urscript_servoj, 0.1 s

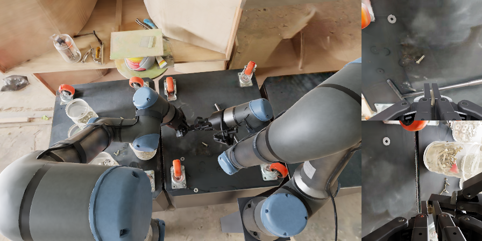R joints -61 -108 -150 22 122 222, 367 -65 184, 16 70 -69, 0 70 71, 9. L joints -100 -98 -134 -34 64 259, 370 -38 176, 0 -44 -90, 100 0 0, 4. Camera -16 11 1074, 43 -3 -90, -10 -100 -2
servoj([-1.0590, -1.8845, -2.6166, 0.3887, 2.1338, 3.8795]) # right
rq_move(229) # right
servoj([-1.7438, -1.7041, -2.3420, -0.5919, 1.1172, 4.5149]) # left
rq_move(242) # left

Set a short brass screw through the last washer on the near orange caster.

servoj([-1.0572, -1.8843, -2.6171, 0.3900, 2.1313, 3.8818]) # right
rq_move(255) # right
rq_move(247) # left
